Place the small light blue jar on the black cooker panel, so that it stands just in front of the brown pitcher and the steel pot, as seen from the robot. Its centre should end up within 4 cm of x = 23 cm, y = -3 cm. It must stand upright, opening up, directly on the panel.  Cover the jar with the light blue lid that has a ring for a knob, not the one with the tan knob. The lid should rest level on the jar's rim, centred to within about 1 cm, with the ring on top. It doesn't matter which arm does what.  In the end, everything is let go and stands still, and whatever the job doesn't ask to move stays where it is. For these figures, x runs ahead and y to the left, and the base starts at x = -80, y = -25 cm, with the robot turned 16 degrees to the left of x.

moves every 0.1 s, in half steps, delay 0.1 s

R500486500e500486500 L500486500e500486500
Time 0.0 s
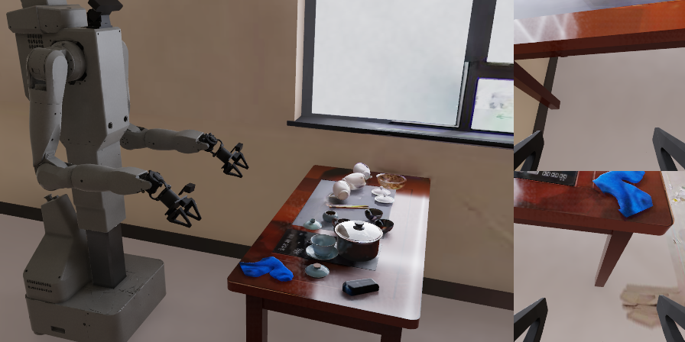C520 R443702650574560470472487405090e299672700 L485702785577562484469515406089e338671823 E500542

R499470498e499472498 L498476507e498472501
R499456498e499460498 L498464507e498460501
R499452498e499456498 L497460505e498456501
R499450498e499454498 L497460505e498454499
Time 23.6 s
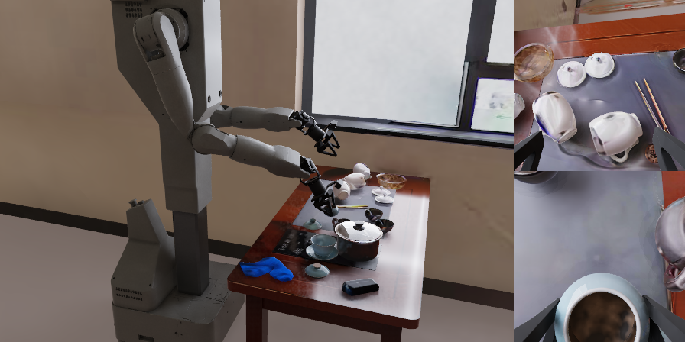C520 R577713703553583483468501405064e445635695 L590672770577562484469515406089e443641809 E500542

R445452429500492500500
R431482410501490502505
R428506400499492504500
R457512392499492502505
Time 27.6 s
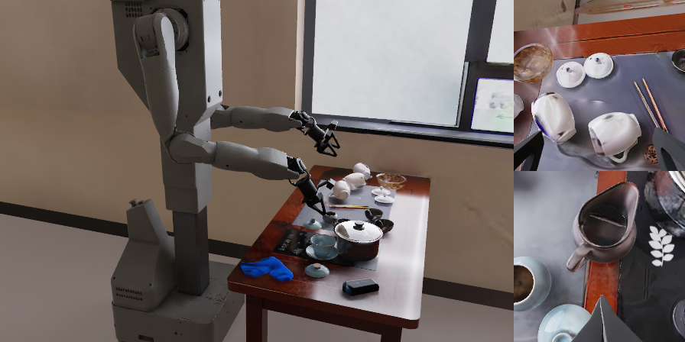C520 R565708682555582487475501403000e431638678 L590672770577562484469515406089e444641809 E500542

R497500505
R497500505
R501504523501506502540
R506506540501512502540
R515506575502516501540
R518508599502520501540
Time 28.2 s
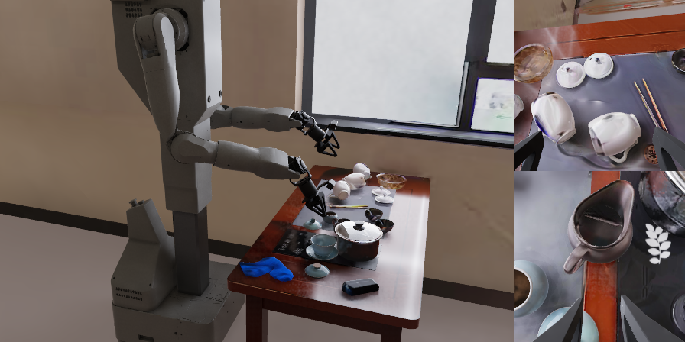C520 R567709688553583480466499406051e433638686 L590672770577562484469515406089e444641809 E500542

R519506597502520501540
R519504588504516501531
R515502564502512499515
R514500540500510500505
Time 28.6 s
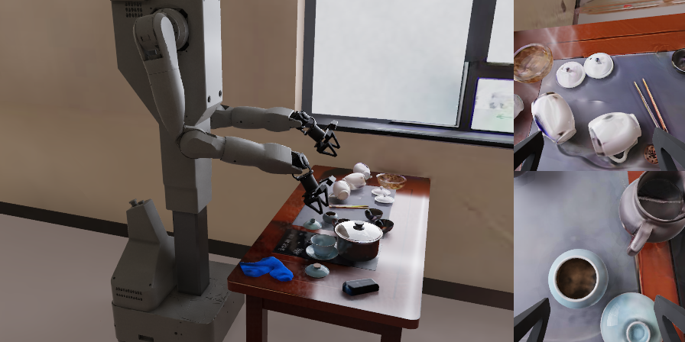C520 R568712703550584477457501410089e438637698 L590672770577562484469515406089e444641809 E500542

R510498526500506500500
R507498523
R504496513
R502496506
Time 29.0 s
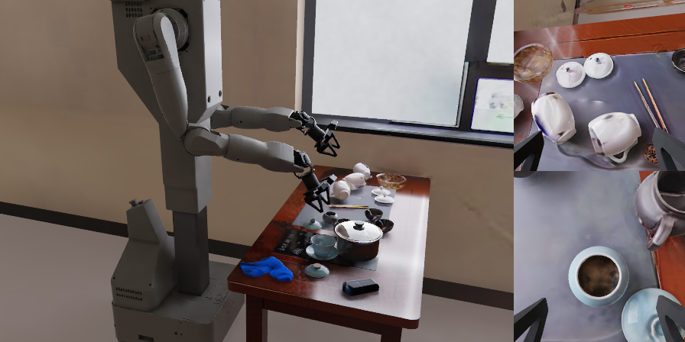C520 R570712706549584476455500411089e440636703 L590672770577562484469515406089e444641809 E500542

R502494501
R502496499
R502496501
R501496502
hold
R501496502
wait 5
R505508496
R511518495
R520532490
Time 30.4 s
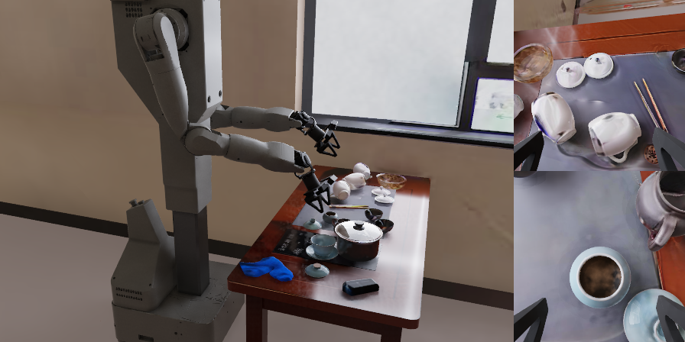C520 R570714706549584475454500411089e443635703 L590672770577562484469515406089e444641809 E500542

R528536489
R526532490
R521526494
R515520495e531484486
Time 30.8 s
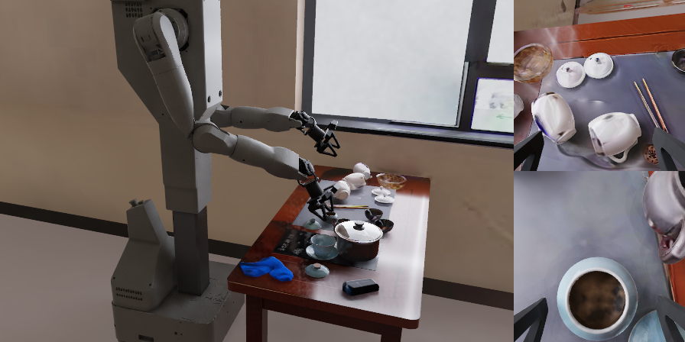C520 R574722703549584475454500411089e449633702 L590672770577562484469515406089e444641809 E500542

R512514498e527486485
R510508493
R509506483
R503504491500500500495
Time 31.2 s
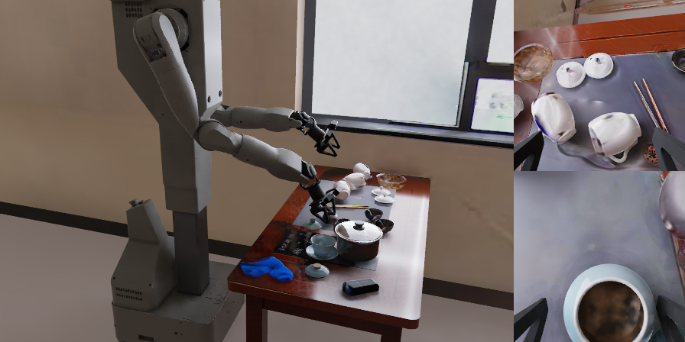C520 R576724704549583475455500411089e453631702 L590672770577562484469515406089e444641809 E500542

R501500498500500500495
R499498498500500500490
R499498498500500500490
R499498498500500500490
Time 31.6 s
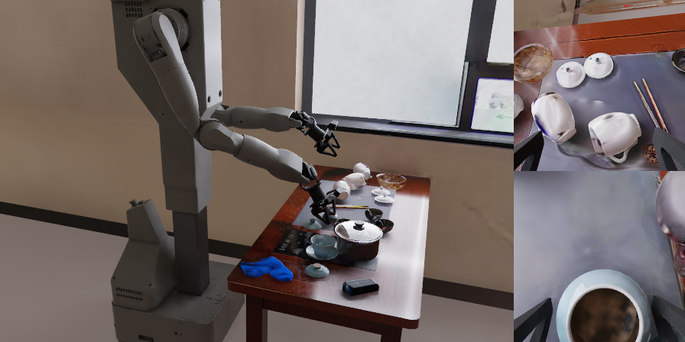C520 R576725703549583475455500411076e454631701 L590672770577562484469515406089e444641809 E500542

R499498498500500500490
R499498498500500500490
R499498498502500499490
R499498498502500499490
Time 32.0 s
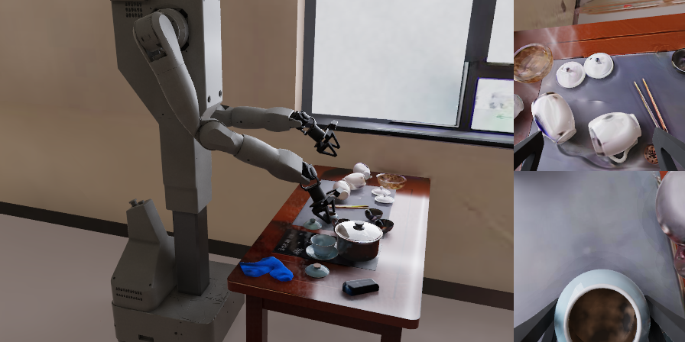C520 R576725703549583475455500411065e454631701 L590672770577562484469515406089e444641809 E500542

R500498500500500500495
R499498498500500500495
R500498500500500500495
R500498500500500500505
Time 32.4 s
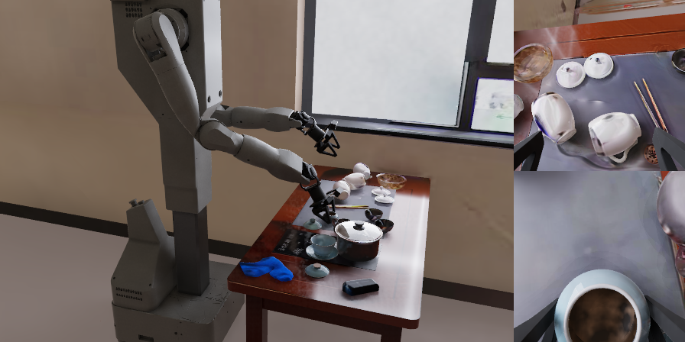C520 R577725703549583475455500411065e453631702 L590672770577562484469515406089e444641809 E500542

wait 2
R495494506
R491492513
R488484522
R481482527
R481462514501496502500
R482444497501492502500e455518463
